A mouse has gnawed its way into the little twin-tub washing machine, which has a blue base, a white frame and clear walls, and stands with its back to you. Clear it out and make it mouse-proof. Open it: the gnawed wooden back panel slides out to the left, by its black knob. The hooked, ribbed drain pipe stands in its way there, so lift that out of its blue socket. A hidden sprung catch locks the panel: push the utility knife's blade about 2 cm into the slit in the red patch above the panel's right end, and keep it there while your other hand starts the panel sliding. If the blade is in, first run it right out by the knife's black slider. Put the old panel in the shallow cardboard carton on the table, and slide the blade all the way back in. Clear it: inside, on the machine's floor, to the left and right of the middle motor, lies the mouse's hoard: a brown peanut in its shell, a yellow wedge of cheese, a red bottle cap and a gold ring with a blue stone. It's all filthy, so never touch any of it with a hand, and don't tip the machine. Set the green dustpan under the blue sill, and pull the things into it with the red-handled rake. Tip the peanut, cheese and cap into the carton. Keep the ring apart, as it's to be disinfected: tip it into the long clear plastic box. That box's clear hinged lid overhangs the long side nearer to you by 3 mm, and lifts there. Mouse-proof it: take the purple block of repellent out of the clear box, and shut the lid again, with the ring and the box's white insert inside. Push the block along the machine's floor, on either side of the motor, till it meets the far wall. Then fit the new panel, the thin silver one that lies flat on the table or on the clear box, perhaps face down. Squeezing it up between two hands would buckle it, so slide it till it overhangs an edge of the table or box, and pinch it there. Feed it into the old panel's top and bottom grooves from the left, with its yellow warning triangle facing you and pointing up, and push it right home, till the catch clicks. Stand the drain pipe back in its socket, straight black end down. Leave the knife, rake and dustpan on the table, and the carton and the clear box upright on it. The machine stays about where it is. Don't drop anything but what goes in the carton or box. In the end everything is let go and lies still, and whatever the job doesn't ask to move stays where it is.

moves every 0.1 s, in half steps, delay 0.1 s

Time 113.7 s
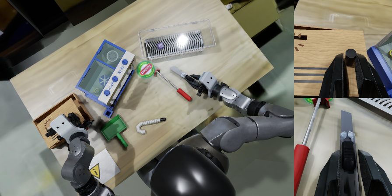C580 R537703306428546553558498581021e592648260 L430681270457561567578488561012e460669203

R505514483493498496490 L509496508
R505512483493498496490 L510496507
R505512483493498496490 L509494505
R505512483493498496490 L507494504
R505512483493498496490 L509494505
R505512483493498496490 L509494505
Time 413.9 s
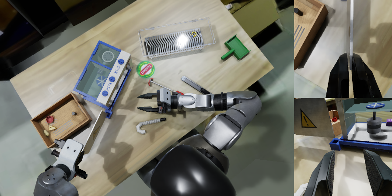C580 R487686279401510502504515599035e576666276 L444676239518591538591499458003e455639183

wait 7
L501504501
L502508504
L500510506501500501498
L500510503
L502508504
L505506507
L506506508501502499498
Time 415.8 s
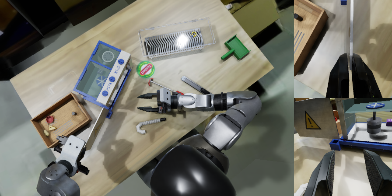C580 R487686279401510502504515599035e576666276 L445677242518590539590500457003e454640184

L506508503
L507514498
L507514501
L507514501
L507512504
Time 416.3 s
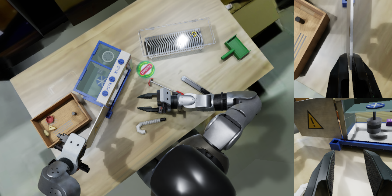C580 R487686279401510502504515599035e576666276 L445677244518590540590501457003e454639185

L507512504
L500500500500500500498
hold
hold
hold
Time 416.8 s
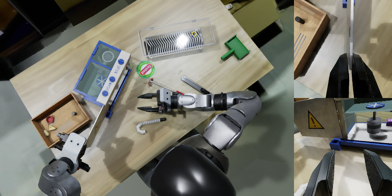C580 R487686279401510502504515599035e576666276 L445677244518590539591501457003e454639186

L503502497499502499498
L501502493497502497498
L502506491
L504508493
L501508493
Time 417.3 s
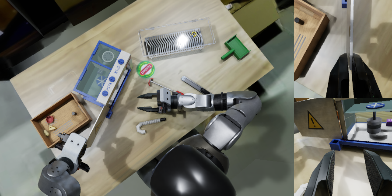C580 R487686279401510502504515599035e576666276 L445678244518590539590501456003e454639186

L501506493
L501506493
L501506493
L501506493
L501506493
L501506493
L501506493
L501506496
L501504496
L500504497
L500504497
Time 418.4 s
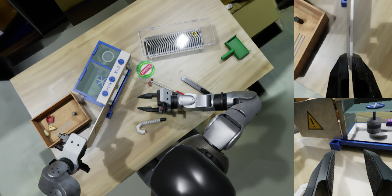C580 R487686279401510502504515599035e576666276 L445678243518590539590501456003e454639185

L500504497
L501504499
L500504497
L500504497
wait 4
L501500499
L503498497
L504496498
L503494500
L504490504
L503490506
L502492507
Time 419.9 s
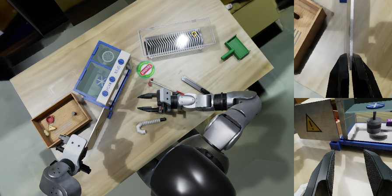C580 R487686279401510502504515599035e576666276 L446679242519591537591498458003e454639185

L500494508
L500494508
L500494508
L500494508
L500494508
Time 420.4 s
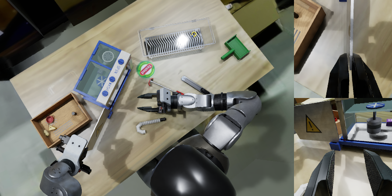C580 R487686279401510502504515599035e576666276 L446680242519591537591498458003e454639185

L502494507
L502492507
L502494507
L502492507
L502492507
L502492507
L500492508
L500494508
L502494507
L502494507
L502494507
L502494507
L502494507
L502494507
L502494507
L502494507
L502494507
L502494507
L502494507
L502494507
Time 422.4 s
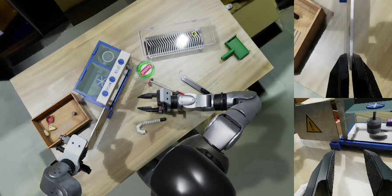C580 R487686279401510502504515599035e576666276 L446680242519591537590499457003e454639185

L502494504
L500496503
L500496503
L500496503
L500496503
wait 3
L501498501497500500498
L503498503
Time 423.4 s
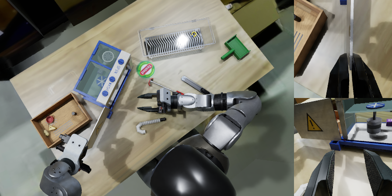C580 R487686279401510502504515599035e576666276 L446679243518591538590500457003e454639185

hold
L501506499496496502498
L500504500496496502498
L500504503
L502504504
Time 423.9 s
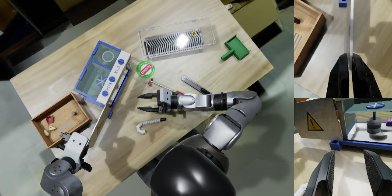C580 R487686279401510502504515599035e576666276 L447678244519591538590499457003e453639186

L500504503
L499504504494498503498
L500504506
L500504506
L500500500500500500498
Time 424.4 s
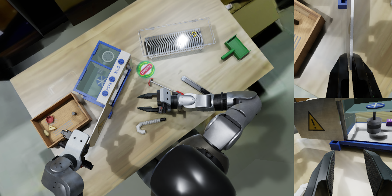C580 R487686279401510502504515599035e576666276 L448678245519591536591497458003e453639188

hold
hold
hold
hold
L497500497
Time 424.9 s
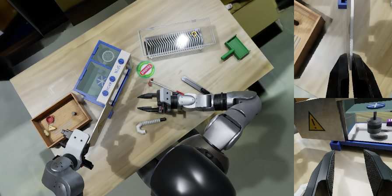C580 R487686279401510502504515599035e576666276 L448678245519591536591498458003e453639188

L495500493500500503498
L493500490
L491500489499500504498
L491502492
L490504493497498503498
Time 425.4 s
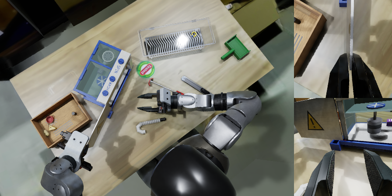C580 R487686279401510502504515599035e576666276 L447677244518591536590499457003e453639187

L491506495
L493510496
L494508497
L494506497
L496506496
